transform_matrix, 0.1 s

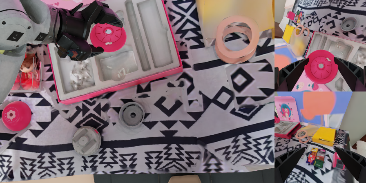R 262 -403 208, 75 33 -57, 39 -92 -2, 89. L 408 125 149, 5 -55 -84, -49 71 -50, 81. Camera 147 -18 904, 17 12 -98, -8 -99 -13
right matrix: 0.532 0.394 0.750 0.262 0.210 -0.919 0.334 -0.403 0.820 -0.020 -0.571 0.208; gripper: 0.089
left matrix: -0.869 -0.493 0.046 0.408 -0.435 0.715 -0.548 0.125 0.237 -0.496 -0.835 0.149; gripper: 0.081

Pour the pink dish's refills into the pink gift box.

left matrix: -0.869 -0.493 0.047 0.409 -0.436 0.717 -0.543 0.127 0.234 -0.493 -0.838 0.149; gripper: 0.041
